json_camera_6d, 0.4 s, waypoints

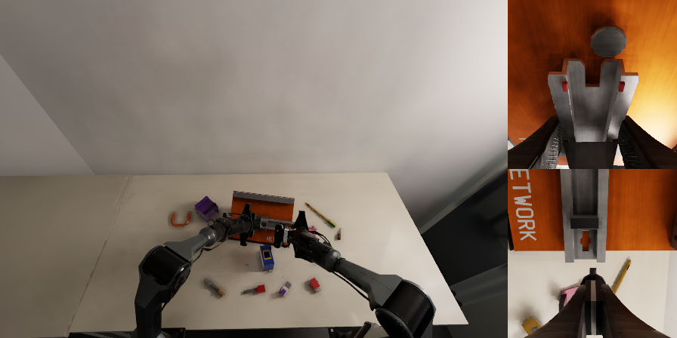R 165 233 858, 6 4 100, 11 -99 4, 11. L 5 224 932, 53 10 84, 12 -99 4, 44. Camera 926, 2 -67 -74
{"right": {"position": [0.165, 0.233, 0.858], "rotation": [-0.992, -0.112, 0.060, 0.114, -0.993, 0.038], "gripper": 0.011}, "left": {"position": [0.005, 0.224, 0.932], "rotation": [-0.836, -0.082, 0.543, 0.123, -0.992, 0.040], "gripper": 0.044}}

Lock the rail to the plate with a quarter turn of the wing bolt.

{"right": {"position": [0.165, 0.234, 0.858], "rotation": [-0.992, -0.112, 0.060, 0.114, -0.993, 0.038], "gripper": 0.000}, "left": {"position": [0.005, 0.218, 0.931], "rotation": [-0.834, -0.078, 0.546, 0.113, -0.993, 0.032], "gripper": 0.000}}
